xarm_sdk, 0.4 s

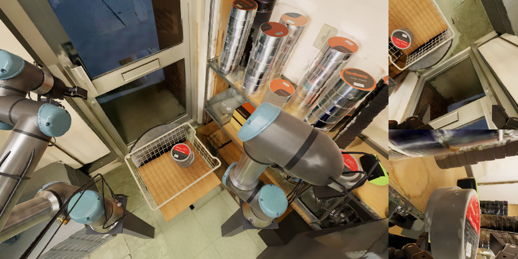R 176 -647 95, -32 -86 -40, -14 -38 92, 87. L 378 418 305, 46 1 -89, 1 100 2, 88. Camera -162 -43 889, 54 -2 -84, -3 -100 0
right.set_servo_cartesian([175.8, -647.5, 95.1, 113.7, 0.0, -20.6])
right.set_gripper_position(846)
left.set_servo_cartesian([378.4, 418.5, 305.1, 179.0, 27.1, 179.2])
left.set_gripper_position(850)

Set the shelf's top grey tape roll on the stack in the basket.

right.set_servo_cartesian([173.5, -649.3, 73.3, 109.2, 0.0, -20.7])
right.set_gripper_position(850)
